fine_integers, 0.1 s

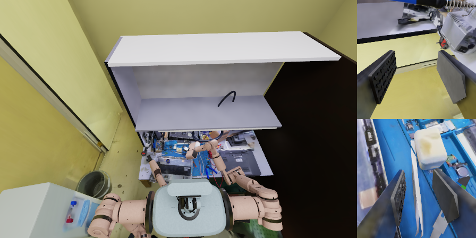R 484 -16 49, 25 53 -81, 92 -38 4, 32. L 389 283 156, 82 49 -28, -29 -5 -96, 50. Camera -66 37 1241, 63 -1 -78, -3 -100 -1
48440,-1636,4893,-22559,-15300,-7546,3189,38869,28318,15606,-16008,10240,-6391,4972

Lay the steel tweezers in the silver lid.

48361,-1722,3518,-22609,-15452,-7413,3048,38876,28311,15595,-16005,10245,-6392,4976
